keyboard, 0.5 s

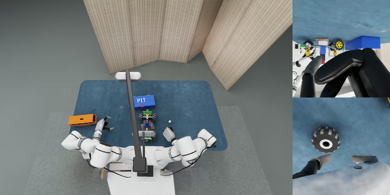R 194 1222 313, 23 91 33, -73 -6 68, 42, tips -2 89 131, -16 125 153, -14 79 81, -30 80 71, -46 83 61. L -320 1184 387, 84 42 34, -38 0 93, 85, tips 4 70 141, 16 148 150, 18 80 81, 34 81 71, 54 79 71. Camera 1288, -1 88 48, 100 1 0

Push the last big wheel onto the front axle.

R> d12 f11 s20 i10 q8 l10 z47 thumb -2 -14 12 index 3 19 1 L> z7
